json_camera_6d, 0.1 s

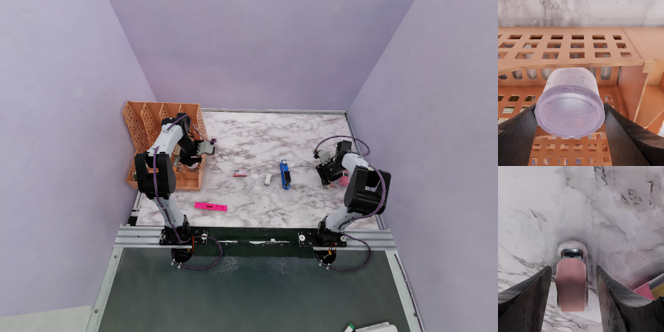R 390 75 1030, -14 29 95, 86 -43 26, 42. L -277 -33 989, 22 48 85, -3 87 -49, 60. Camera 939, 2 -50 -86
{"right": {"position": [0.390, 0.075, 1.030], "rotation": [-0.486, -0.852, 0.195, 0.863, -0.433, 0.260], "gripper": 0.042}, "left": {"position": [-0.277, -0.033, 0.989], "rotation": [0.975, -0.083, -0.205, -0.028, 0.873, -0.488], "gripper": 0.060}}

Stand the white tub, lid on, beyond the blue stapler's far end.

{"right": {"position": [0.390, 0.075, 1.030], "rotation": [-0.486, -0.852, 0.195, 0.863, -0.433, 0.260], "gripper": 0.042}, "left": {"position": [-0.271, -0.050, 0.933], "rotation": [0.951, -0.109, -0.288, -0.037, 0.889, -0.456], "gripper": 0.049}}
